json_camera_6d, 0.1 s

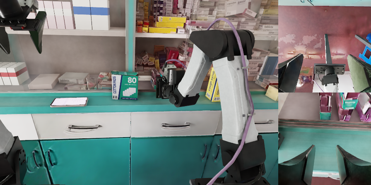R 116 -7 841, -14 -26 95, 99 -4 14, 40. L -345 -133 496, -5 60 80, 100 -2 8, 87. Camera 406, 3 -90 -44
{"right": {"position": [0.116, -0.007, 0.841], "rotation": [-0.002, -0.965, -0.264, 0.990, -0.039, 0.137], "gripper": 0.040}, "left": {"position": [-0.345, -0.133, 0.496], "rotation": [-0.067, -0.803, 0.592, 0.996, -0.023, 0.081], "gripper": 0.087}}

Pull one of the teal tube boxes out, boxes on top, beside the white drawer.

{"right": {"position": [0.110, -0.030, 0.855], "rotation": [0.016, -0.935, -0.354, 0.990, -0.034, 0.137], "gripper": 0.040}, "left": {"position": [-0.345, -0.133, 0.496], "rotation": [-0.067, -0.803, 0.592, 0.996, -0.023, 0.081], "gripper": 0.087}}
